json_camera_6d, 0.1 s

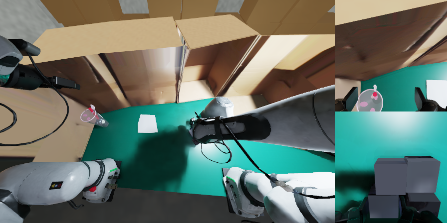R 186 145 679, -13 53 84, 50 76 -41, 52. L -433 -108 423, 6 -2 100, 100 3 -6, 89. Camera 708, -2 -46 -89
{"right": {"position": [0.186, 0.145, 0.679], "rotation": [0.859, -0.363, 0.360, 0.496, 0.765, -0.412], "gripper": 0.052}, "left": {"position": [-0.433, -0.108, 0.423], "rotation": [0.030, -0.999, -0.024, 0.998, 0.032, -0.060], "gripper": 0.089}}

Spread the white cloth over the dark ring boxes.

{"right": {"position": [0.183, 0.134, 0.658], "rotation": [0.853, -0.374, 0.365, 0.508, 0.758, -0.409], "gripper": 0.051}, "left": {"position": [-0.433, -0.108, 0.423], "rotation": [0.030, -0.999, -0.024, 0.998, 0.032, -0.060], "gripper": 0.090}}
